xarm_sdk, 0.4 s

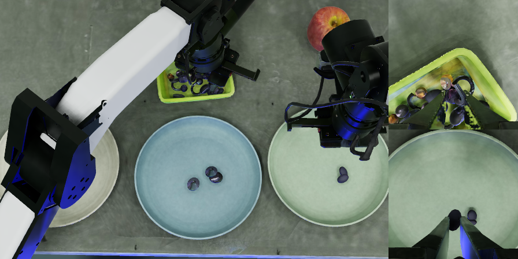R 294 -206 80, -1 0 -100, 5 -100 0, 8. L 426 -15 31, 14 -10 -98, -41 -91 4, 14. Camera 26 6 866, 34 0 -94, 3 -100 1
right.set_servo_cartesian([294.3, -205.8, 80.4, 179.8, 0.8, 2.7])
right.set_gripper_position(79)
left.set_servo_cartesian([425.6, -15.1, 30.6, 177.9, -9.8, -24.1])
left.set_gripper_position(136)

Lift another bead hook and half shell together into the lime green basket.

right.set_servo_cartesian([294.2, -205.7, 80.3, 179.8, 0.9, 2.8])
right.set_gripper_position(0)
left.set_servo_cartesian([423.7, -9.8, 52.3, 177.9, -10.5, -24.6])
left.set_gripper_position(268)
